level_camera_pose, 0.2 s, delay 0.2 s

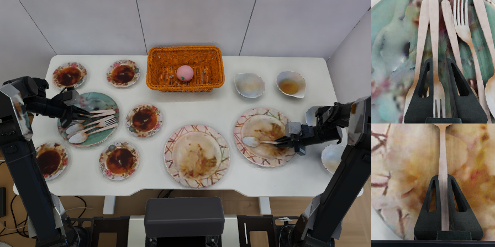R 334 838 318, -70 71 5, 7 0 100, 11. L -363 814 416, 67 72 15, 23 -1 -97, 17. Camera 856, 0 90 43, 100 0 0
R584709329430571505507500600011 L409704354567572515523499403017

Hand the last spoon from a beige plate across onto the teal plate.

R583702329430571505507500600000 L420690351568573512519498402016
